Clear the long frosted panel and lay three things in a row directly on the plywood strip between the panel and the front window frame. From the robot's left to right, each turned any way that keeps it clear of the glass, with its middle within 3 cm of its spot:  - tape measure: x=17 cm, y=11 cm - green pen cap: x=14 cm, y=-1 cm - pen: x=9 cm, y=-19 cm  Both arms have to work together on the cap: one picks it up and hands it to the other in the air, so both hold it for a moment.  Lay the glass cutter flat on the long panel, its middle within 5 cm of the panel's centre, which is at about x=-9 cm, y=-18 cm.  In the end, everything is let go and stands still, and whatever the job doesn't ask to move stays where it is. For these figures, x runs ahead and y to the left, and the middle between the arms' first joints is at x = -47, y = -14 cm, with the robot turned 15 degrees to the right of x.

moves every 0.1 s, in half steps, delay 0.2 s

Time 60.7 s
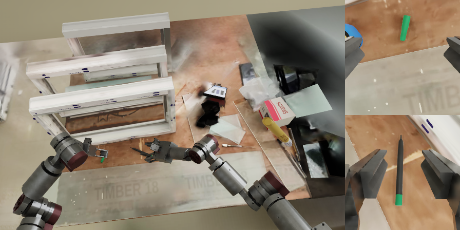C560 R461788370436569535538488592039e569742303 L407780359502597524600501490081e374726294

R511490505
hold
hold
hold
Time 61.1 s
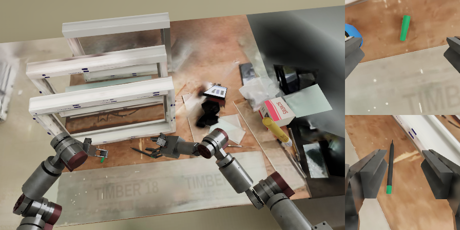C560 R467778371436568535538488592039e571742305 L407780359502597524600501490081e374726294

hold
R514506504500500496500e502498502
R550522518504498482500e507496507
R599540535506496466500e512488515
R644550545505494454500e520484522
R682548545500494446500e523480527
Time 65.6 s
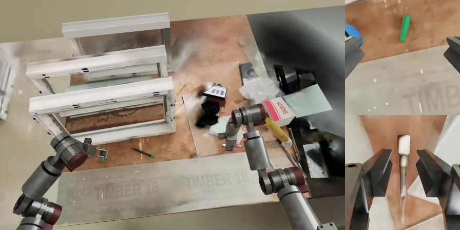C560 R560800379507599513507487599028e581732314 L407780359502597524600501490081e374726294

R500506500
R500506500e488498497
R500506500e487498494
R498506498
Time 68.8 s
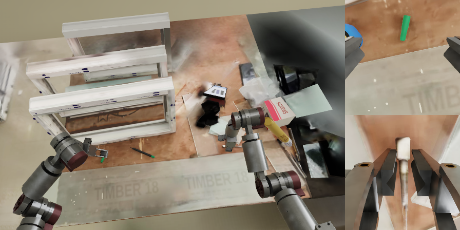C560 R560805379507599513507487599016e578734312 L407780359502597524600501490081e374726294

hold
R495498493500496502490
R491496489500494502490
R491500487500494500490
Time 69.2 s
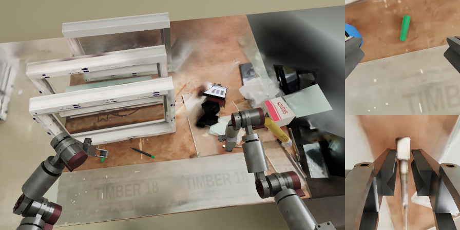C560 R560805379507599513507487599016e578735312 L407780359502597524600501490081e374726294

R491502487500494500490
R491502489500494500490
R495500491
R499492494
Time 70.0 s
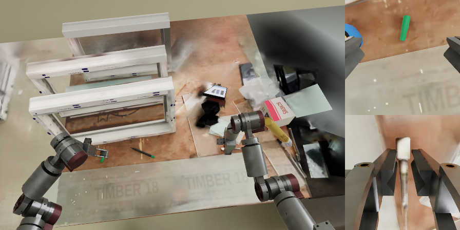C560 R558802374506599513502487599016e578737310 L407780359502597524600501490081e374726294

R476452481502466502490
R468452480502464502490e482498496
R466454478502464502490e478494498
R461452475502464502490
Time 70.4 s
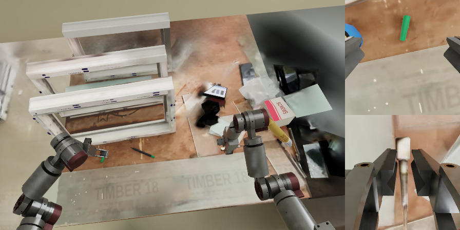C560 R556793371503599514488487598016e577736310 L407780359502597524600501490081e374726294

R463452476502464502490
R463452476502464502490
R463452476502464502490
R478472485502480502490
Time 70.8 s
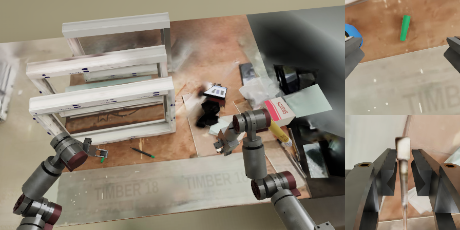C560 R549783366498599515462486591016e574735310 L407780359502597524600501490081e374726294

R494492497
hold
hold
hold
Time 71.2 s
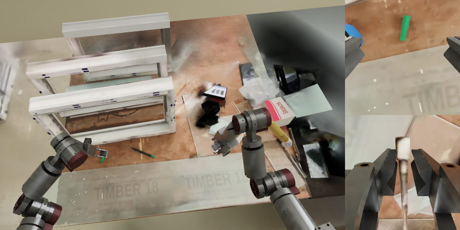C560 R544776363494599515448484584016e573732311 L407780359502597524600501490081e374726294

R478506496500490498490e491502495
R418524477502460498490e472506485
R347548444504426498490e449514468
R296564404504404500490e433516452
R276572362502394504490e426514441
R284572330501396506490e429512438
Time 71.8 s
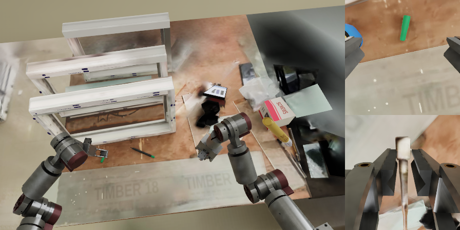C560 R522783355490598515419483557016e566734307 L407780359502597524600501490081e374726294

R317564322501410508490e439510439
R367546346499430508490e452506448
R423528399500458504490e470502466
R471510458500484502490e487500486
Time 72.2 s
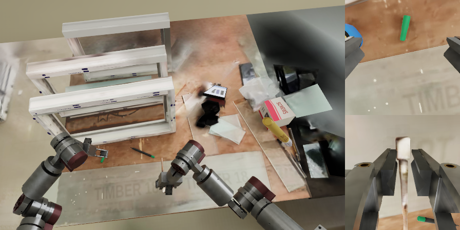C560 R483796326479598506402480495016e553736296 L407780359502597524600501490081e374726294

R493500491
hold
hold
hold
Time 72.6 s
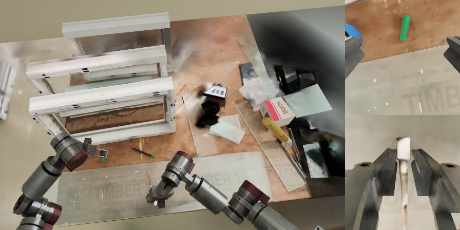C560 R473800313477597501405478476016e549737291 L407780359502597524600501490081e374726294

R500502500
R500504500
R502506500
R502506500
R500506500
R500506500
R500506500
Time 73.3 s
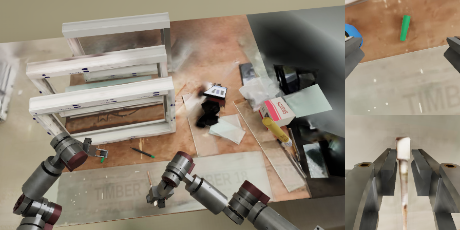C560 R473801313477597501406477476016e549737291 L407780359502597524600501490081e374726294

R500504500
R500504500
R500504500
R502504500
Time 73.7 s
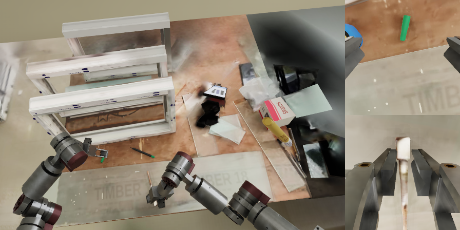C560 R473802313477597501406477476016e549737291 L407780359502597524600501490081e374726294

R500504500
R500506500
R500504500
R500504498
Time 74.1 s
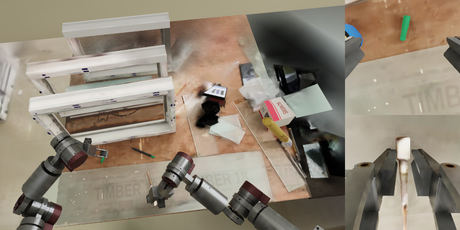C560 R473802313477597501406477476016e550738291 L407780359502597524600501490081e374726294

R500504500
R500504500
R500500500
hold
hold
R502498498
R502496498
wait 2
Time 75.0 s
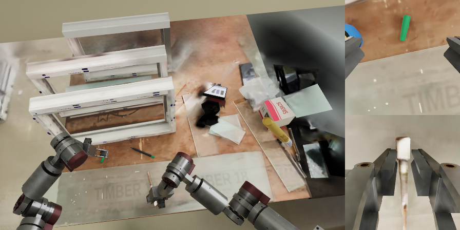C560 R473803313477597501406477476016e550738291 L407780359502597524600501490081e374726294

hold
R500500500500500500540
R500500500500500500540
R500498500500500500540
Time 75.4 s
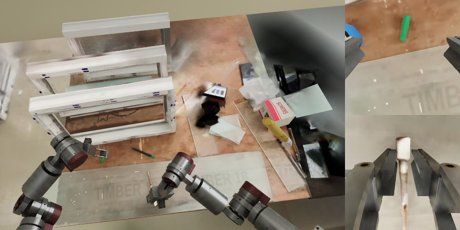C560 R473803313477597501406477476019e550738291 L407780359502597524600501490081e374726294

R500496500500500500540
R500480500500500500526
R500464500500500500513
R522444499
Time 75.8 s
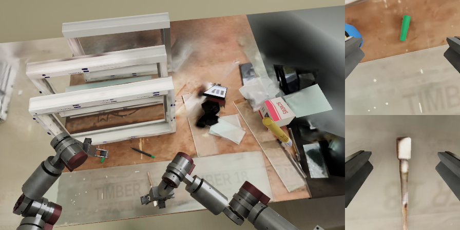C560 R474802313477597501405478476075e550738291 L407780359502597524600501490081e374726294

R547432497
R561432497
R565432497
R567432498
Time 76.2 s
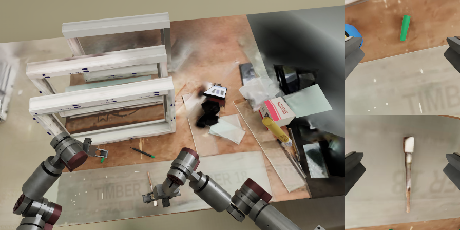C560 R480790312477597501406478476082e551736294 L407780359502597524600501490081e374726294

R567432496
R538460500
R508490503
hold
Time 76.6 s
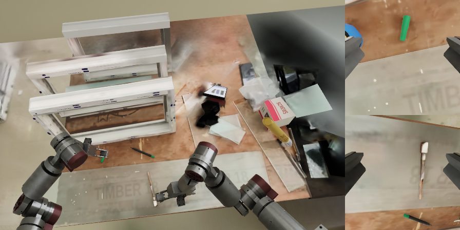C560 R493776311477597501405478476082e555736298 L407780359502597524600501490081e374726294

hold
hold
hold
hold
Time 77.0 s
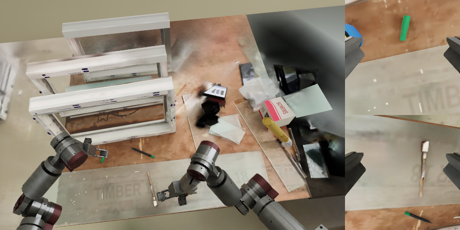C560 R494775311477597501406478476082e555735299 L407780359502597524600501490081e374726294

hold
hold
hold
hold
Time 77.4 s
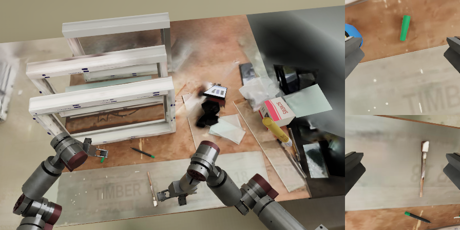C560 R494775311477597501406478476082e555735299 L407780359502597524600501490081e374726294

hold
hold
hold
hold
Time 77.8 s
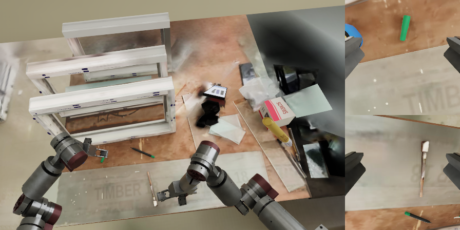C560 R494775311477597501405478476082e555735299 L407780359502597524600501490081e374726294

done
